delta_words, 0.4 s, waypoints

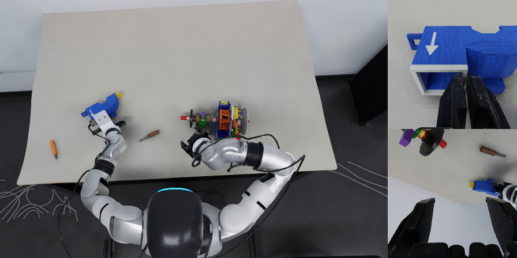R -19 840 280, -38 71 60, -69 21 -69, 53. L -353 1012 409, -48 47 74, 84 1 54, 3. Camera 1051, -1 94 34, 100 1 0

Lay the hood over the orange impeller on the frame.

R right 0 open 5 L right 5 up 137 away 51 tipaway 17 cw 5 tipleft 15 close 3
